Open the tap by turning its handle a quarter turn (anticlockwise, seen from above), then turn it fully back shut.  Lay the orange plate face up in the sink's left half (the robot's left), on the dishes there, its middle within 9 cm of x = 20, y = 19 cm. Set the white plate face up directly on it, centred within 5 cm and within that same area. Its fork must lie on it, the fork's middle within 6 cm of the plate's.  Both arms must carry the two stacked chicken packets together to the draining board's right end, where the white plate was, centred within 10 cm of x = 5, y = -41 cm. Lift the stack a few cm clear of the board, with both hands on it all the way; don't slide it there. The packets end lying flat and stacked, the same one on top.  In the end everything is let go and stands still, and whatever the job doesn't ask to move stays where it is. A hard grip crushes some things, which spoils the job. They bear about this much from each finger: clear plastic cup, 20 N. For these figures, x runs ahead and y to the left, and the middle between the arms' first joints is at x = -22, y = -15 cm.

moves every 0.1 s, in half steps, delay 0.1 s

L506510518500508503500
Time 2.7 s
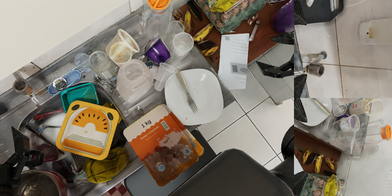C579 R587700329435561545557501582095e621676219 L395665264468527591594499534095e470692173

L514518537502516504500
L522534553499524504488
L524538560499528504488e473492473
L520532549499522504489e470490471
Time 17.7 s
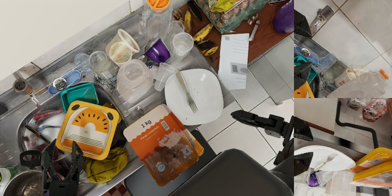C579 R574733278422553534451415520025e644634207 L435694253493524597576564490053e462649113

L532522466498500512495
L536524457498500522500
L543530452497500520500
L539536454493500525495e551482481
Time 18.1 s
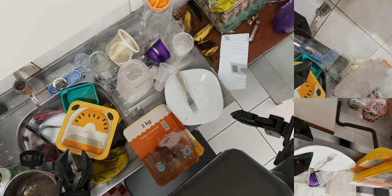C579 R574733278422553534451415520025e644634207 L441697247491523597568572489050e469646110

L536542455489502530500e549482483
L522544466485502529494
L507542478480504528495
L493540492478504528494
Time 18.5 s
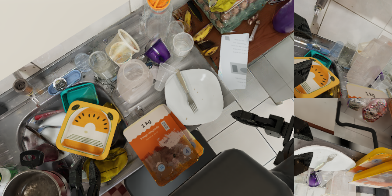C579 R574733278422553534451415520025e644634207 L446707239487531594548585479044e476644107

L487540500476504527495
L484536508476504527494
L483534509477506525500
L481532511477506525495
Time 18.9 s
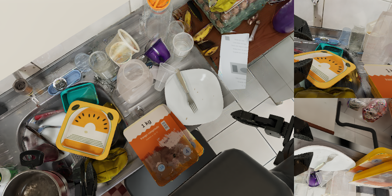C579 R574733278422553534451415520025e644634207 L443715239483544588532587463039e474645108

L480534509476504527500
L481534511477504525495
L481534511477506525500
L480536509476506527494
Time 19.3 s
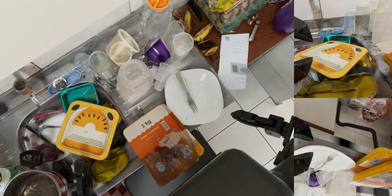C579 R574733278422553534451415520025e644634207 L439723239476555580514583447034e471650111

L480538509476504527500
L491522508487502513500
L491518508488502511500
L486524504485504516500
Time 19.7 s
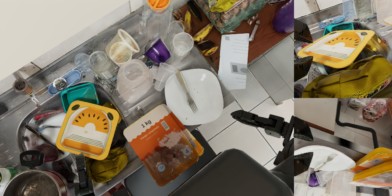C579 R574733278422553534451415520025e644634207 L436729240470562572500576435030e468656115

L487522507488504516500
L492512504493502509500
L493510502494500508494
L493512502493500509494
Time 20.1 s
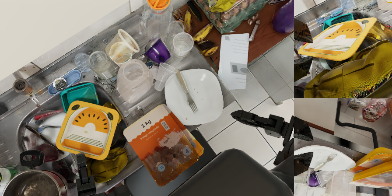C579 R574733278422553534451415520025e644634207 L434733241465565568492570429029e467660117

L492514504491500508495
L492512504492500507500
L492510504494502508500
L495512503494502508500
